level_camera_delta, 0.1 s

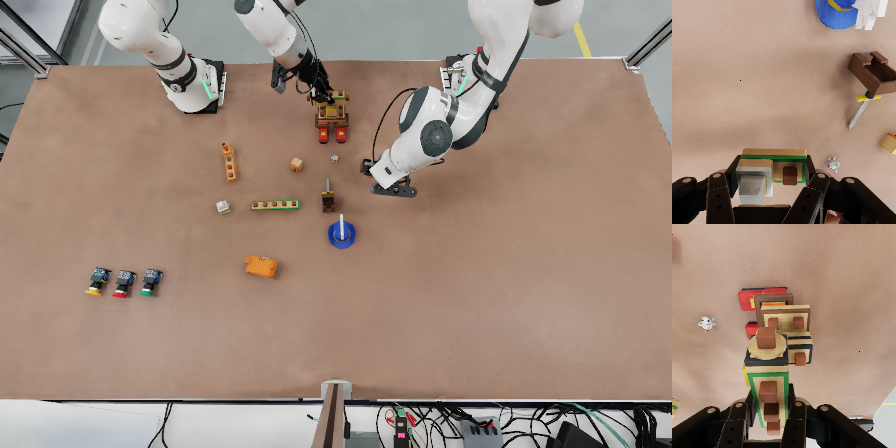R -34 763 695, 50 86 0, 1 -1 100, 32. L 105 837 464, -24 92 29, -97 -25 -1, 64. Camera 928, -2 94 33, 100 2 0

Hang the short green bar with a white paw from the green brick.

R500500500500500500468 L508478547499500529460
